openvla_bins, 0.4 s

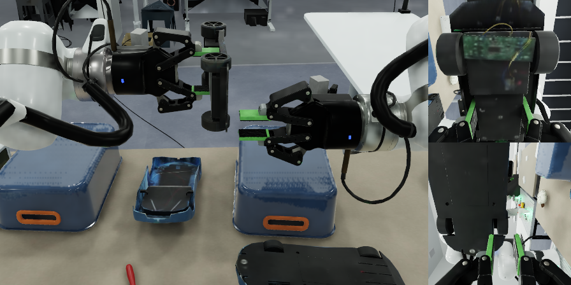R 50 -26 643, -100 1 -1, 0 85 52, 30. L 1 -117 699, 100 -1 2, 0 -86 -51, 62. Camera 571, 0 -86 -52

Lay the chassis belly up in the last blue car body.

119 128 128 128 128 128 85 128 128 128 128 128 128 61
